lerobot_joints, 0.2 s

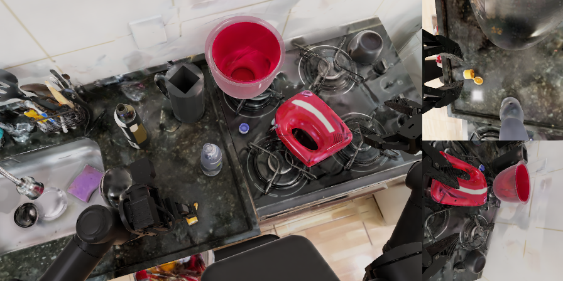R joints 7 -10 -46 -130 27 50 88, 375 -444 301, 75 30 -59, 38 -92 1, 95. L joints -22 48 -43 -125 147 32 89, 258 97 189, -6 -23 -97, 6 -97 23, 45. Camera 156 45 1170, 28 -8 -95, -28 -96 0
{"right_j1.pos": 7.0, "right_j2.pos": -9.8, "right_j3.pos": -45.6, "right_j4.pos": -130.5, "right_j5.pos": 27.1, "right_j6.pos": 49.9, "right_j7.pos": 87.9, "right_grip.pos": 100, "left_j1.pos": -21.8, "left_j2.pos": 48.4, "left_j3.pos": -42.8, "left_j4.pos": -124.9, "left_j5.pos": 146.9, "left_j6.pos": 32.3, "left_j7.pos": 89.2, "left_grip.pos": 48}

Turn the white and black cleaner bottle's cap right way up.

{"right_j1.pos": 7.0, "right_j2.pos": -9.8, "right_j3.pos": -45.6, "right_j4.pos": -130.5, "right_j5.pos": 27.1, "right_j6.pos": 49.9, "right_j7.pos": 87.9, "right_grip.pos": 100, "left_j1.pos": -35.2, "left_j2.pos": 48.3, "left_j3.pos": -55.8, "left_j4.pos": -121.0, "left_j5.pos": 152.3, "left_j6.pos": 26.0, "left_j7.pos": 90.1, "left_grip.pos": 47}
